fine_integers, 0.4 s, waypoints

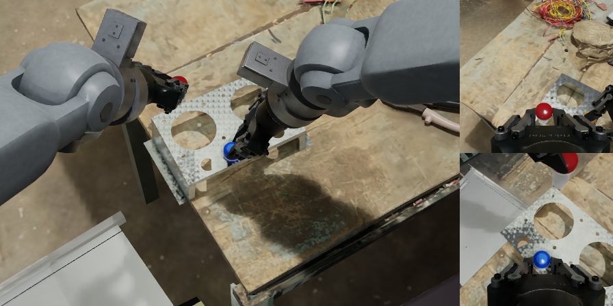R 567 -143 80, 27 32 -91, 77 -64 0, 26. L 636 -85 192, 41 -49 -77, -77 -64 0, 26. Camera 98 49 1005, 44 -17 -88, -37 -93 0
56658,-14313,8007,-26279,-12298,-5812,2580,63570,-8471,19191,24562,-11499,8916,2608

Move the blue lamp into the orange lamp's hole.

56730,-14767,13631,-26286,-12275,-5811,1392,63571,-8459,19178,24564,-11508,8930,1434
